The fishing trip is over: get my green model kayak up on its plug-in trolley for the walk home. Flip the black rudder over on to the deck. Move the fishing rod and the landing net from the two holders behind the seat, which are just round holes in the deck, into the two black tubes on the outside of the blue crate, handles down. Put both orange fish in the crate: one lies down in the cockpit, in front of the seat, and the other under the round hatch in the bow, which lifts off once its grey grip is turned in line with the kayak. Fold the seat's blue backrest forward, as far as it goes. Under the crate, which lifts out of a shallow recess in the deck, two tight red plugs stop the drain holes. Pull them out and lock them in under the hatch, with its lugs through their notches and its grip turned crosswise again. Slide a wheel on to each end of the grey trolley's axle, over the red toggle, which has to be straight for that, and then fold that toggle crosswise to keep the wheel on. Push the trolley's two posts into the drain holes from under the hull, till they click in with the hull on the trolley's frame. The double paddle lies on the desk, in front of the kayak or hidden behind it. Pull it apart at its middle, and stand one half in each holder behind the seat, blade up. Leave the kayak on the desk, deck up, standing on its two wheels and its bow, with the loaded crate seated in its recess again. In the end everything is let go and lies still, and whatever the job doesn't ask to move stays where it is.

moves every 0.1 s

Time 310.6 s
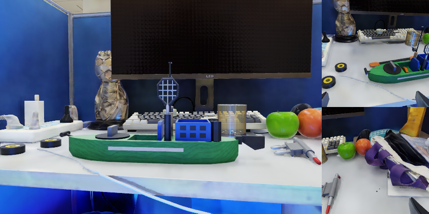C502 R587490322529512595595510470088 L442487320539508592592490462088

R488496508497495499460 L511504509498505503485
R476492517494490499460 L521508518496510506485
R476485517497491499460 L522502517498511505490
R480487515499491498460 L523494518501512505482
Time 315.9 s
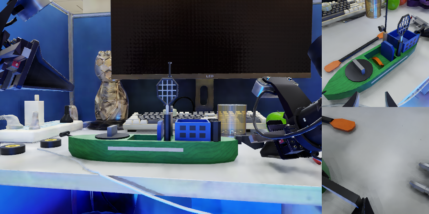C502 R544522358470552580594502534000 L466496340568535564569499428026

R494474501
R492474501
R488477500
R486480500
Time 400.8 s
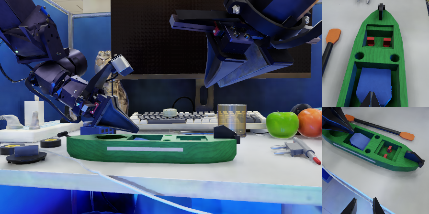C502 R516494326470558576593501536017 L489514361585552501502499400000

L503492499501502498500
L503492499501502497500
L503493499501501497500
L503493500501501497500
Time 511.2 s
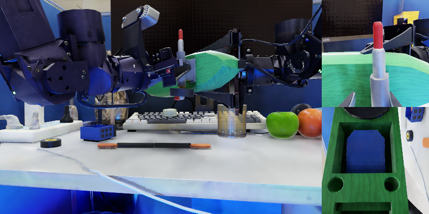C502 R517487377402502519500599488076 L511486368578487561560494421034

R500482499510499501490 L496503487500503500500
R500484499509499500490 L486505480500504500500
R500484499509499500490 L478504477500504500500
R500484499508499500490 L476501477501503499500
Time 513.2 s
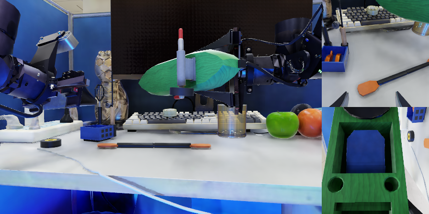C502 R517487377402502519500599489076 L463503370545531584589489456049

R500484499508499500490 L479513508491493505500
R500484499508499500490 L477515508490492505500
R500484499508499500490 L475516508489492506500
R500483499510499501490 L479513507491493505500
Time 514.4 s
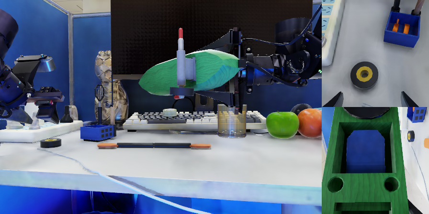C502 R517487377402502519500599489076 L439512378514557581599497485058

R500484499508499500490 L495507502495498501500
R500484499508499500490 L497507501496499501500
R500482499509499501490 L496507501496499501500
R500482499509499501490 L496507501496499501500
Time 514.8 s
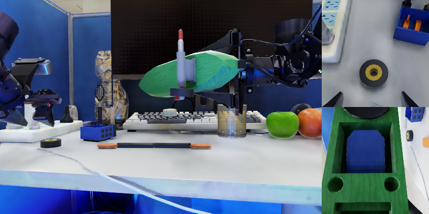C502 R517487377402502519500599488076 L437514379510560579599499488058

R500482499510499501490 L497506501496499501500
R500483499509499500490 L500505500
R500484499509499500490 L503505499
R500484499509499500490 L504504499
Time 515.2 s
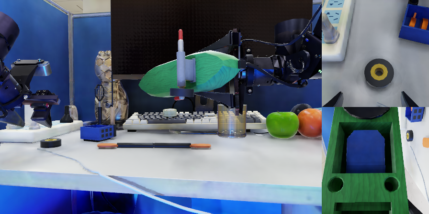C502 R517487377402503519500599488076 L435514380508562578599500490058

R500482499510499501490 L504504499
R500482499509499501490 L504503499
R500482499509499501490 L504503499
R500484499509499500490 L504503499
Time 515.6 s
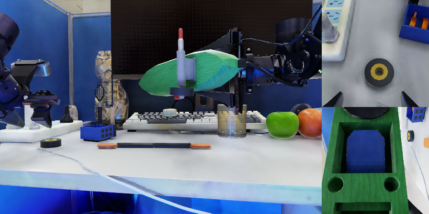C502 R517487377402502519500599488076 L435514380508562578599500490058

R500484499509499500490 L504503499
R500484499509499500490 L504503499
R500483499509499501490 L504503499
R500483499509499501490 L504502500
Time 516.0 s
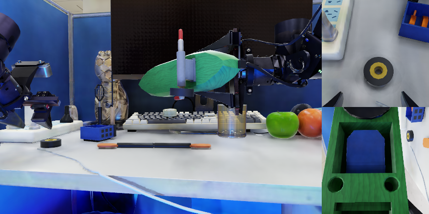C502 R517487377402502519500599488076 L436515380508563578599500490058

R500482499509499501490 L503501500
R500484499509499500490 L502500500
R500484499509499500490 L502500500
R500484499509499500490 L502500500
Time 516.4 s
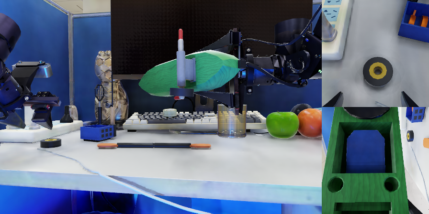C502 R517487377402502519500599488076 L436515380508563577599500489058

R500483499509499500490 L502500500
R500483499509499501490 L502500500
R500483499509499501490 L502500500
R500482499509499501490
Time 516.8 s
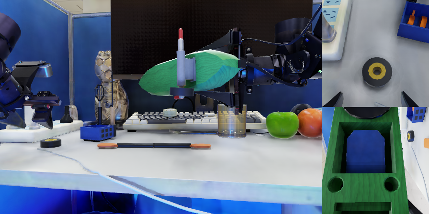C502 R517487377402502519500599489076 L436515380509563577599499489059

R500484499508499500490
R500484499508499500490
R500484499509499500490
R500482499510499501490
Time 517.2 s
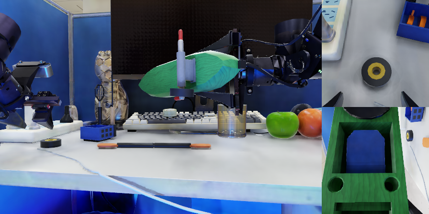C502 R517487377402503519500599487076 L436515380509563577599499489059

R500482499510499501490
R500482499509499501490
R500484499509499500490
R500484499509499500490
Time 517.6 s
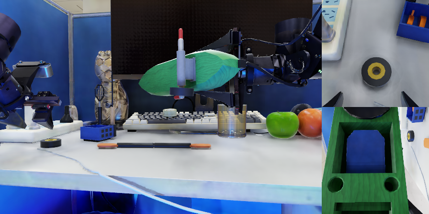C502 R517487377402502519500599488076 L436515380509563577599499489059

R500484499509499500490
R500483499509499501490
R501483499509499501490
R500483499509499500490
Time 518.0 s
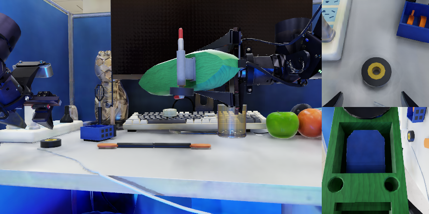C502 R517487377402502519500599489076 L436515380509563577599499489059

R500484499508499500490 L503509507
R500484499508499500490 L505516513
R500482499510499501490 L504514511
R500482499510499501490 L502509511
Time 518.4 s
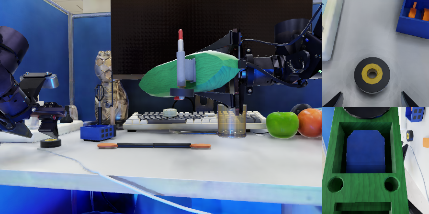C502 R517487377402502519500599488076 L438521383510564576599499488059

R500482499510499501490 L501506512
R500484499508499500490 L501507511
R500484499508499500490 L501506509502499501500
R500484499508499500490 L500504508
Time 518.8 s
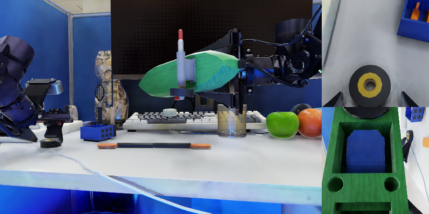C502 R517487377402503519500599487076 L439524386510563577599499488059

R500482499510499501490 L499503508
R500482499510499501490 L498502508
R500482499510499501490 L498502508
R500484499508499500490 L498503507
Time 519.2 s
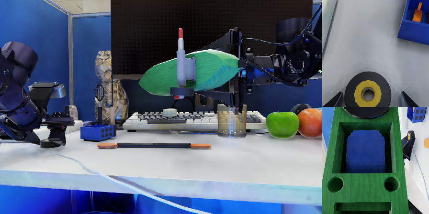C502 R517487377402502519500599489076 L439525389510563577599499488059

R500484499508499500490 L498501504501499500460
R500484499508499500490 L497500502501499500460
R500482499510499501490 L497498502501499501460
R500482499510499501490 L497498501501499501460
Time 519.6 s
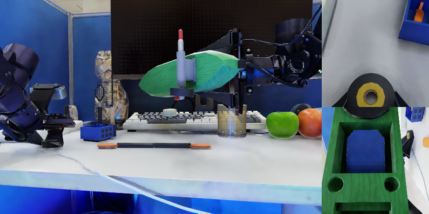C502 R517487377402502519500599488076 L439526389510563577599499488044

R500482499510499501490 L498498501501499500460
R500484499509499500490 L497499501500499500460
R500484499508499500490 L497499501
R500484499508499500490 L497499501
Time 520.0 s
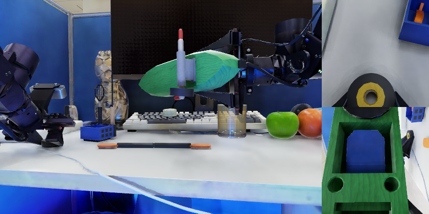C502 R517487377402502519500599488076 L439526389510563577599499488044

R500483499509499500490 L498499501
R500482499510499501490 L498499500
R500482499510499501490 L498499500
R500482499510499501490
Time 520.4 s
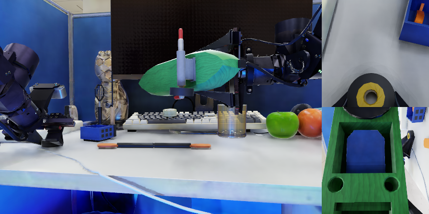C502 R517487377402502519500599489076 L439526389510563577599499488044

R500484499508499500490
R500484499508499500490
R500484499508499500490
R500482499510499501490
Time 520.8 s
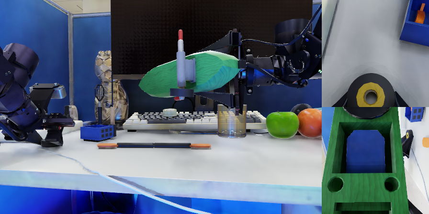C502 R517487377402503519500599487076 L439526389510563577599499488044

R500482499510499501490
R500482499510499501490
R500484499508499500490
R500484499508499500490
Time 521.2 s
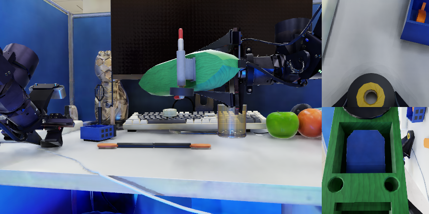C502 R517487377402502519500599488076 L439526389509563577599500488044

R500484499509499500490
R500483499510499501490
R500482499510499501490
R500482499509499501490
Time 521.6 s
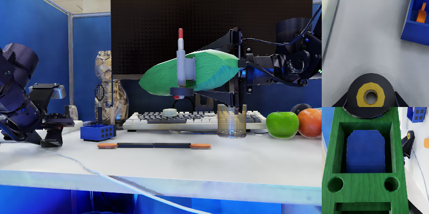C502 R517486377402502519500599489076 L439526389509563577599500488044

R500484499508499500490
R500484499508499500490
R500484499509499500490
R500483499510499501490
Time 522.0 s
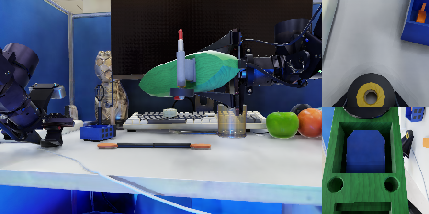C502 R517487377402502519500599488076 L439526389509563577599500488044

R500482499510499501490 L501477500
R500483499509499500490 L502455500
R500484499508499500490 L513446495500505500490
R500484499508499500490 L524454487499510501490
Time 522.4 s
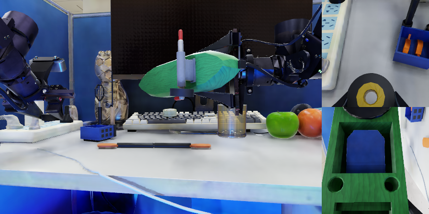C502 R517487377402503519500599487076 L440509389511561579599500487044

R500482499510499501490 L535467477496515501490
R500482499510499501490 L541469475496519500490
R500482499510499501490 L544468474497520500490
R500484499508499500490 L545468474497520500490
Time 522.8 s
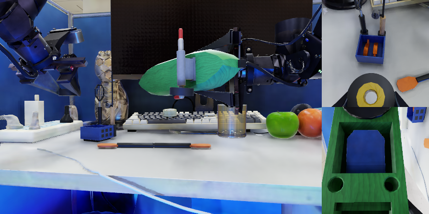C502 R517487377402502519500599489076 L454496381526563573594499467044

R500484499508499500490 L546468473497520500490
R500484499508499500490 L545468472497521500490
R500482499510499501490 L545468471497521500490
R500482499510499501490 L545467471497520500490
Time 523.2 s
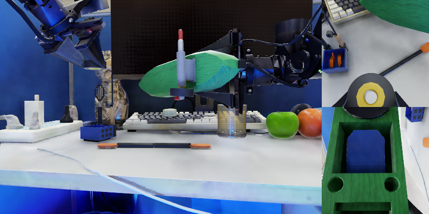C502 R517487377402502519500599488076 L470483372543564564584498445044

R500482499510499501490 L545467471497520500490
R500484499509499500490 L544467471497520500490
R500484499508499500490 L543468471497520500490
R500484499508499500490 L544471471496521501490
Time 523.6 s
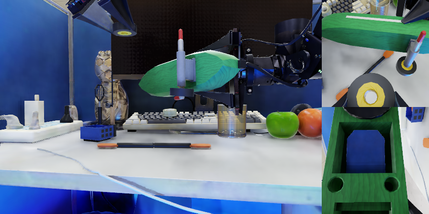C502 R517487377402502519500599488076 L486468363557564551569497428044

R500483499509499501490 L539481478496517501490
R500482499510499501490 L531490485496513501490
R500482499510499501490 L523496491497509501490
R500484499509499500490 L516498494498506501490
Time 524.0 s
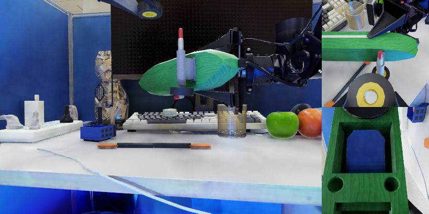C502 R517486377402502519500599489076 L496462359562566542559496419044

R500485499508499500490 L514500498498504500490
R500484499508499500490 L513503501498503500490
R500483499509499500490 L513505502
R500483499509499501490 L512504502
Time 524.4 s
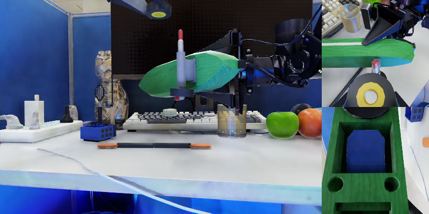C502 R517487377402503519500599487076 L500462360563566540557495418044

R500482499510499501490 L510503502
R500482499510499501490 L509503502
R500484499509499500490 L509503502
R500484499508499500490 L509503502
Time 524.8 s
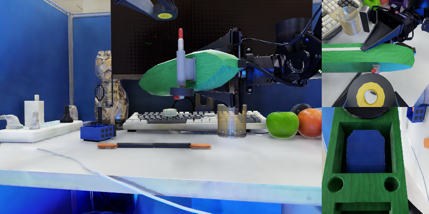C502 R517487377402502519500599488076 L503462361564566540557495418044

R500484499508499500490 L506503500
R500483499509499501490 L504503499
R500482499510499501490 L503502498
R500482499510499501490 L503502498
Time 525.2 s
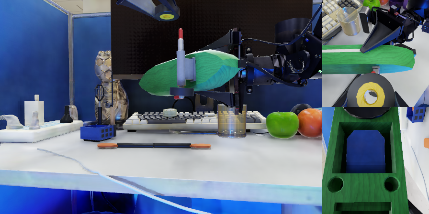C502 R517487377402502519500599488076 L503463362563566540557495418044

R500484499509499500490 L503503498
R500484499508499500490 L502503499
R500484499508499500490 L502503499
R500483499509499500490 L502503498
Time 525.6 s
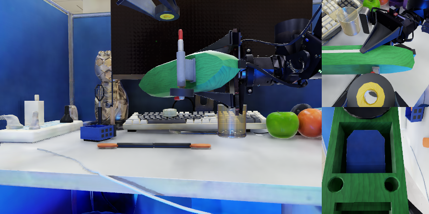C502 R517487377402503519500599487076 L503463362563566540557495418044

R500482499510499501490 L502502498
R500482499510499501490 L502502498
R500482499510499501490 L502503499
R500484499509499500490 L502503499
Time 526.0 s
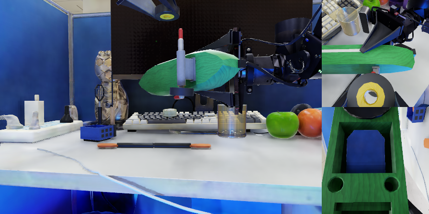C502 R517487377402502519500599489076 L503463362563566540557495418044

R500484499508499500490 L502502499
R500484499508499500490 L502502499
R501483499509499501490 L502502498
R500482499510499501490 L502503498
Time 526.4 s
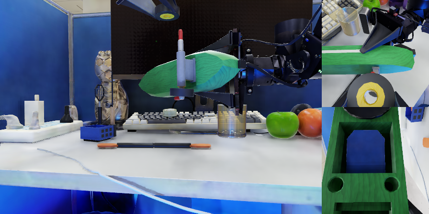C502 R517487377402502519500599488076 L503462362563566540557495418044

R500482499510499501490 L502503499
R500484499509499500490 L502503499
R500484499508499500490 L502503498
R500484499508499500490 L502503499
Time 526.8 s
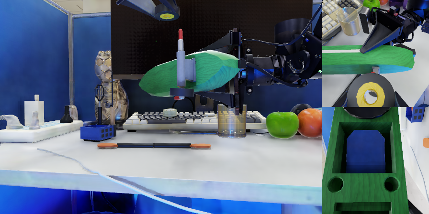C502 R517487377402502519500599488076 L503462362563566540557495418044

R500483499509499501490 L502503499
R500482499510499501490 L502503498
R500482499510499501490 L502503499
R500484499509499500490 L502503499
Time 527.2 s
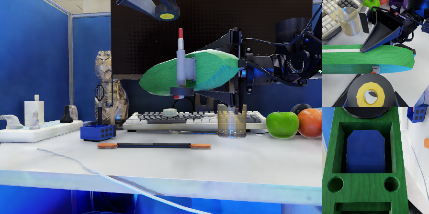C502 R517486377402502519500599489076 L503462362563566540557495418044

R500484499508499500490 L502503498
R500485499508499500490 L502503499
R500483499509499500490 L502503499
R500482499510499501490 L502503499
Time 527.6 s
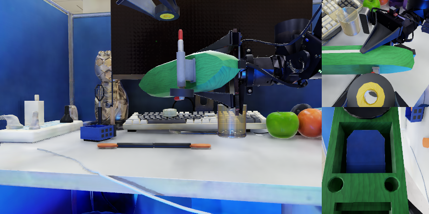C502 R517487377402503519500599488076 L503462362563566540557495418044

R500482499509499501490 L502503498
R500482499509499501490 L502503498
R500484499509499500490 L502503499
R500484499509499500490 L502503499
